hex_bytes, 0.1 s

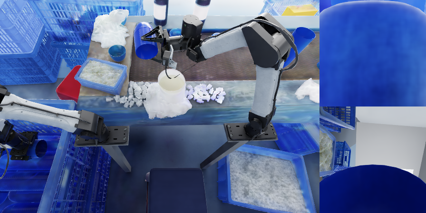R -41 459 527, -98 1 -20, 0 -100 -8, 87. L -607 848 230, -11 99 0, -1 0 100, 87. Camera 665, 3 87 50, 100 -3 0

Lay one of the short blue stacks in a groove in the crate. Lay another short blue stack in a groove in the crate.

8008008008008008004387F57F982B80080080041C
